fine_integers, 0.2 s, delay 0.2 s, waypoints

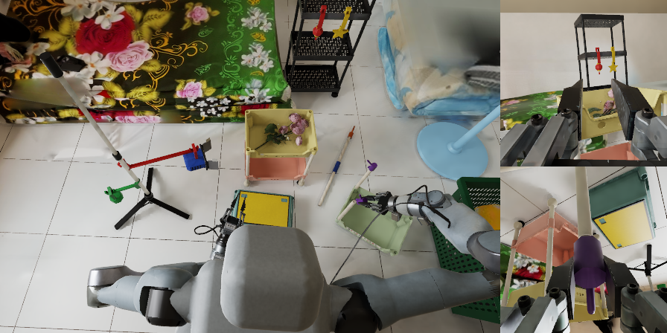R 425 -409 366, 33 58 -74, -87 49 0, 24. L 375 72 456, 91 -27 33, -25 -96 -8, 25. Camera -48 40 1535, 45 1 -89, 6 -100 2
42479,-40945,36636,-12378,21332,4821,2386,37498,7190,45566,17033,-3222,24241,2523

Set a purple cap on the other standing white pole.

42592,-40756,35543,-12255,21411,4738,0,37543,7182,45478,17037,-3391,24278,2570
